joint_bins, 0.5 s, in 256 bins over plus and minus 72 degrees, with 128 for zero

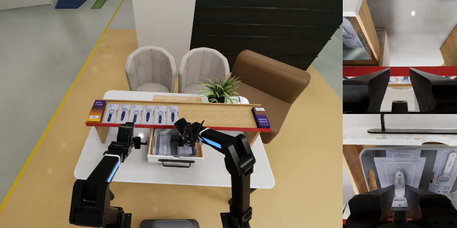R joints 31 116 82 -41 14 33, 387 -63 211, 30 -3 -95, 6 100 -1, 17. L joints -6 81 47 -16 0 -3, 369 228 279, 64 -3 -77, 5 100 1, 31. Camera -116 57 1095, 63 -4 -77, -2 -100 3

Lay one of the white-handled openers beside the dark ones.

135 109 120 128 139 131 0 128 128 128 128 128 128 98
